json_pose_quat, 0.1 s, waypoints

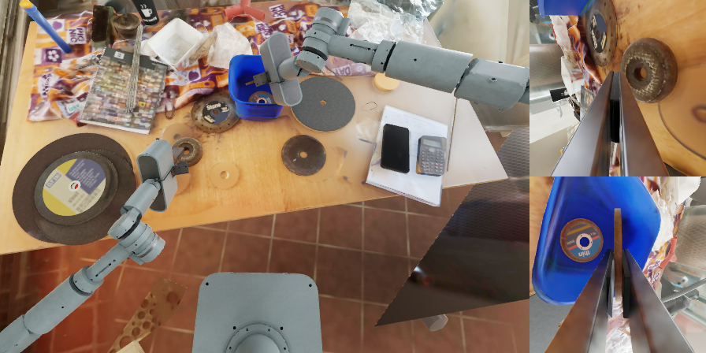R 825 -6 160, 57 25 -78, 71 33 62, 6. L 614 241 90, 79 -5 -61, -61 3 -79, 0. Base. Head 0 70. Camera 304 3 754, 34 -2 -94, 1 -100 2
{"right": {"position": [0.825, -0.006, 0.160], "rotation": [0.183, 0.508, 0.796, 0.274], "gripper": 0.006}, "left": {"position": [0.614, 0.241, 0.090], "rotation": [0.299, -0.617, 0.653, -0.321], "gripper": 0.000}, "base": [0.000, 0.000, 0.000], "head": [-0.002, 1.222]}

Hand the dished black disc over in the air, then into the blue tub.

{"right": {"position": [0.841, 0.002, 0.106], "rotation": [0.179, 0.514, 0.794, 0.270], "gripper": 0.000}, "left": {"position": [0.611, 0.240, 0.089], "rotation": [0.292, -0.618, 0.654, -0.324]}, "base": [0.000, 0.000, 0.002], "head": [0.000, 1.216]}
